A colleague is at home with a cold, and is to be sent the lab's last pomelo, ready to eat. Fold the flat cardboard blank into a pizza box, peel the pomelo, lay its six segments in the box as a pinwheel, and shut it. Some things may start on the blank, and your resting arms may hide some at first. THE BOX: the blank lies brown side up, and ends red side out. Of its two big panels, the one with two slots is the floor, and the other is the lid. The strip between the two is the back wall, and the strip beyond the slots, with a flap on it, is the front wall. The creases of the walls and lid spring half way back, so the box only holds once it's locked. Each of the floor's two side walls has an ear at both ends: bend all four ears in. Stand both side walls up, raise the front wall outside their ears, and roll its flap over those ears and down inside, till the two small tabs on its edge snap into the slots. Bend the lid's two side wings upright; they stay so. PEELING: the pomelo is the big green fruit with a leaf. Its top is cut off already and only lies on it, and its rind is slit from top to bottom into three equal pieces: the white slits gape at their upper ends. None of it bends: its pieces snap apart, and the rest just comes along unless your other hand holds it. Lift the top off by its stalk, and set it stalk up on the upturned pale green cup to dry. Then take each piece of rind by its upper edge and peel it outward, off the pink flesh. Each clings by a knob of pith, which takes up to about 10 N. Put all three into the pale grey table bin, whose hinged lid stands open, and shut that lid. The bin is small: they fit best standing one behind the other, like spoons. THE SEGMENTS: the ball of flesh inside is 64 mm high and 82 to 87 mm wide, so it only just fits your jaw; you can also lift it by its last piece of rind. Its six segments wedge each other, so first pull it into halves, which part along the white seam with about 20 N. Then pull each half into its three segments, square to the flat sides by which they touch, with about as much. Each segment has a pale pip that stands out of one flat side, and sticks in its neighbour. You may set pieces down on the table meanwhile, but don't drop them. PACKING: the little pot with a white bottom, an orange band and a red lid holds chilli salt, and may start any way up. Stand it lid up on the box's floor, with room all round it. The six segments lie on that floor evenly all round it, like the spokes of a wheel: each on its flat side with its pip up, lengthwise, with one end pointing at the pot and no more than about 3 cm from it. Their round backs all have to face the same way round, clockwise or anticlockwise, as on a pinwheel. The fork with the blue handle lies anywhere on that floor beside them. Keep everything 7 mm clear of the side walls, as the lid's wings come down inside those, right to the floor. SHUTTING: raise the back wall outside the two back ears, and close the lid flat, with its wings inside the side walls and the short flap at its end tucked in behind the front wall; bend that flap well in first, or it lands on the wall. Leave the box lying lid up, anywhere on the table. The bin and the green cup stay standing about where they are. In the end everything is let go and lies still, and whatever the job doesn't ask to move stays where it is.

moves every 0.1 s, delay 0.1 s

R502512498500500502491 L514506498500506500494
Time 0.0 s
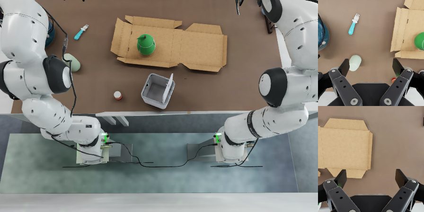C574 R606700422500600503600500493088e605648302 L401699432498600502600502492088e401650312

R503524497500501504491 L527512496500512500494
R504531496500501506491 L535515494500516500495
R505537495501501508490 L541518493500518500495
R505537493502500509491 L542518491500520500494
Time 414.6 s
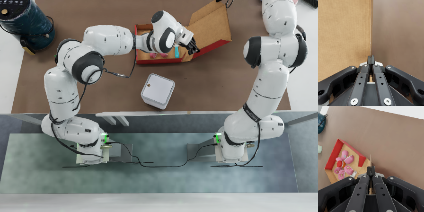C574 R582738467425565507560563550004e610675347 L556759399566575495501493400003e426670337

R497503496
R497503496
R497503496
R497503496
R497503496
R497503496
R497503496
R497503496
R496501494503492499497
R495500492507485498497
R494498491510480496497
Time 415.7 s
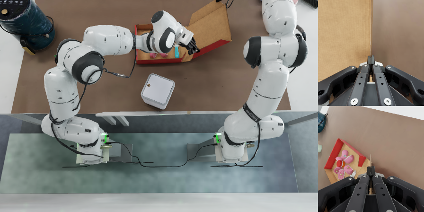C574 R582738467425565506557561555004e610675347 L556759399566575495501493400003e426670337

R495498490511477494497
R496498490511475493497 L500501502
R497499491511474492497 L500501502
R499502492511475490497 L500501503
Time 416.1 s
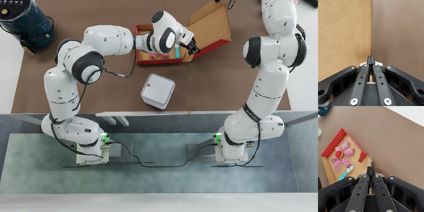C574 R580735465426568501548551572004e609675347 L557759399566575495500493400003e426670337

R500504493511476489497 L500501503
R501504494511476488497 L499501503
R501505494512477487497 L499501503
R502505494512477487497 L499501503
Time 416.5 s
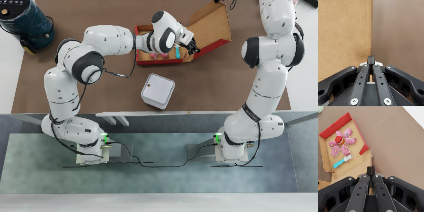C574 R578734462434575494531534589004e608676347 L557759399566575495500493400003e426670337

R502505494512477487497 L499501502
R503505493513478487497 L500501502
R504505492515479486497
R505506492516481487497
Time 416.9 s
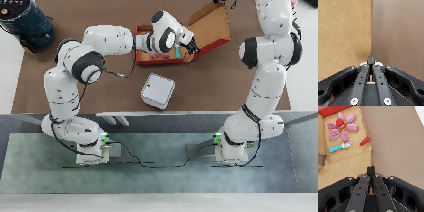C574 R577734461443582492515520597004e606675347 L557759399566575496501494400003e426670337

R506506491517482487497
R507507489518483487497 L500502499
R509507488519483487497 L500502499
R509507488519483489497 L500502498
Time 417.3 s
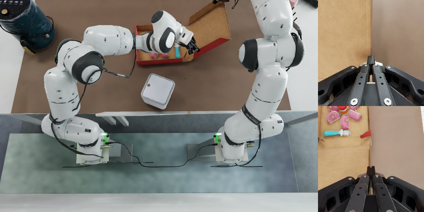C574 R577733459454589499495499600004e602668340 L556758400566575497501494400003e426670337

R509508487519482490497 L500502498
R510508487520482493497 L500502498
R510509487520482495497 L501502498
R511509487520482496497 L501502498
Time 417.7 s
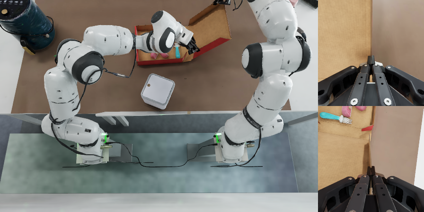C574 R577734456458590509476479595004e601661331 L556758400566575497501494400003e426670337

R511509487520482498497 L501502498
R509508490514488499497 L500501498
R508506493508494499497
R505504497504497500497
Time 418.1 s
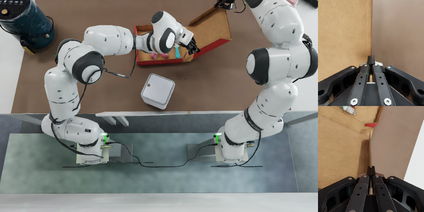C574 R579735454458589517463466587004e602656325 L557759399566575496501494400003e426670337

R502503499 L499499502
R501501502496504501497 L499499502
R500501505491509500497 L499499502
R499500507486514500497 L499499502
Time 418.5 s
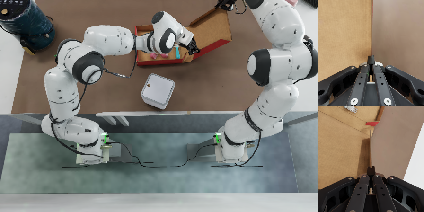C574 R579735453458589517463466586004e602656324 L557759399566575496501494400003e426670337

R499499509481517500497 L499499502
R499500511479518499497 L499499502
R499501512478518498497 L499499503
R499503511483513498526 L499499503
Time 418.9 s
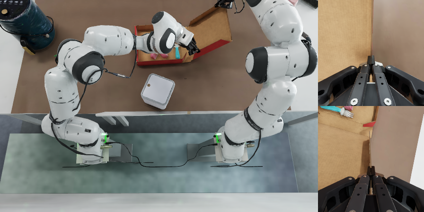C574 R579734454459591511477478595004e602658327 L557759399566575496501494400003e426670337

R500503509488509498526 L499499503
R501503507493505498526 L499499503
R504501509496504498514 L499500502
R506500510498504497500
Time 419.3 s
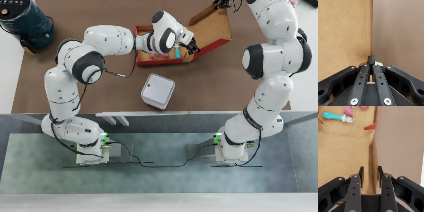C574 R577735454459591504483488598029e601661332 L557759400566575496501494400003e426670337

R506500510498503497500
R506500510498503497500
R506500510498503497500
R506500510498503497500
R506501510498503497500
R506501510498503497500
